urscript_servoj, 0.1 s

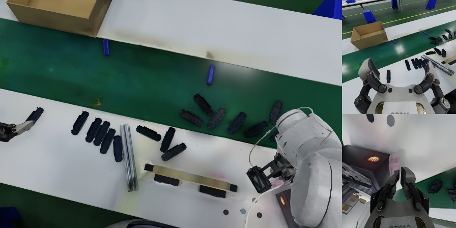R joints 35 -93 -98 -91 -49 -39 -28, 384 -306 46, -21 -16 -96, 79 55 -26, 2. L joints 108 -73 -145 -119 18 -50 -66, 357 440 249, 89 -37 -26, -39 -92 -1, 126. Camera 135 -21 975, 37 9 -92, 23 -97 0
servoj([0.6029, -1.6149, -1.7088, -1.5925, -0.8494, -0.6790, -0.4857]) # right
rq_move(251) # right
servoj([1.8924, -1.2671, -2.5372, -2.0736, 0.3080, -0.8726, -1.1499]) # left
rq_move(0) # left

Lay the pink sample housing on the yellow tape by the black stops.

servoj([0.6193, -1.6192, -1.7046, -1.5963, -0.8541, -0.6827, -0.4942]) # right
rq_move(255) # right
